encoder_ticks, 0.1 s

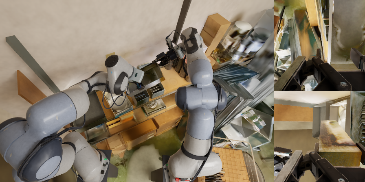R joints 10 37 -19 -73 64 75 142, 635 -78 337, -30 82 -48, 28 -41 -87, 69. L joints -43 -24 14 -142 -15 146 50, 451 7 353, 29 -41 -86, 91 40 11, 59. Camera -84 13 1117, 53 2 -85, 8 -100 2
2161,2466,1834,1219,2771,2898,3667,69,1564,1779,2211,430,1882,3708,2617,59

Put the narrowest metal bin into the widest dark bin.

2161,2466,1834,1219,2771,2898,3667,29,1537,1839,2224,426,1845,3774,2655,30
